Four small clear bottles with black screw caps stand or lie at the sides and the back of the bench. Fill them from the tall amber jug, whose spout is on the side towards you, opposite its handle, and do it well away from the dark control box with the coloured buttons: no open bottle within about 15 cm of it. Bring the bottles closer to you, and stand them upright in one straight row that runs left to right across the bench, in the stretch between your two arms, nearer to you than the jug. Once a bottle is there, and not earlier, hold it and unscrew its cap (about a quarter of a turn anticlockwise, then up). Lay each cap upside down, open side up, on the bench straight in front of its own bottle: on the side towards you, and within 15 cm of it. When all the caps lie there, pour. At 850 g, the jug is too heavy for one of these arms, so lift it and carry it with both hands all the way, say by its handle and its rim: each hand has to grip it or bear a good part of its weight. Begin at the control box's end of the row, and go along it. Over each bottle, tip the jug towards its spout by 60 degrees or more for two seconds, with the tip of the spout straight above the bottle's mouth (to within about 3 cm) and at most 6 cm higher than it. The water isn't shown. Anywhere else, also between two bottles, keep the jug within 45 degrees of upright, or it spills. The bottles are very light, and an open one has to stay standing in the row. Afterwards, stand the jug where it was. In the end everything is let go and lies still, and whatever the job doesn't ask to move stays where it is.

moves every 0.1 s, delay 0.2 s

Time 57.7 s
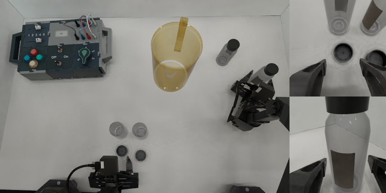C575 R603699322553515584585501447066 L471698248501576565600499499055

R500500500500500500467
R500500500500500500467
R500500500500500500480
R500500500500500500489
R500499500500500500489
R500499500500500500490
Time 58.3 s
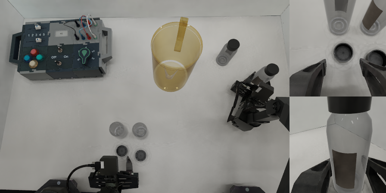C575 R603700322553515584585501447045 L471698248501576565600499499055

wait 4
R499492499
R497483498499499500490
R479477490496489499490 L503493499498504497512
R462476482493480498490 L507486498496507493512
R442486471491470498490 L511473496495513487506
R429493466490464498490 L512465496495516483500
R422498461491461499490 L514460495498520480500
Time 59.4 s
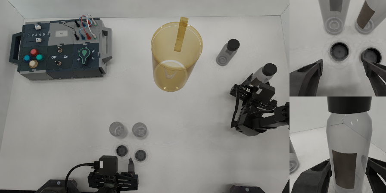C575 R596694318540521589591496460045 L473695247509578562600494492067

R420498460493460501490 L515458495501522480500
R421499458494461503490 L517454496507527482500
R421499457495461504490 L519450497512529484500
R421499456497460506490 L521450498518531490500
R421499454498459507490 L522451499522531496500
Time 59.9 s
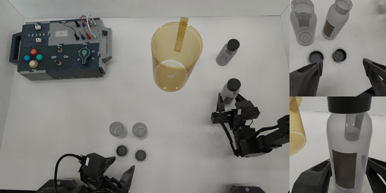C575 R565694303487532594599494516045 L479676244551569552585468459067

R422500453499458508490 L522457502524531504500
R423502451500457508490 L524458505525530508500
R426501452503457508490 L524464508524530512500
R428500455506457509490 L523468510523529515500
R439505460506461508490 L522475512521529518500
